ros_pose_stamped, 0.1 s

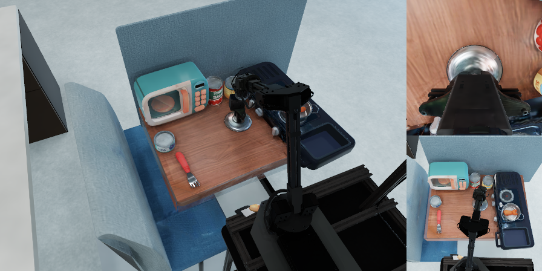R 379 -39 29, 2 0 -100, 98 -19 1, 19. Camera -198 291 752, 58 -20 -78, -34 -94 0
pose: {position: {x: 0.3789, y: -0.0393, z: 0.0285}, orientation: {x: 0.770, y: 0.638, z: 0.006, w: 0.004}}
gripper: {position: 0.0186}

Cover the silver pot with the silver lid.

pose: {position: {x: 0.3792, y: -0.0393, z: 0.0286}, orientation: {x: 0.770, y: 0.638, z: 0.007, w: 0.005}}
gripper: {position: 0.0000}
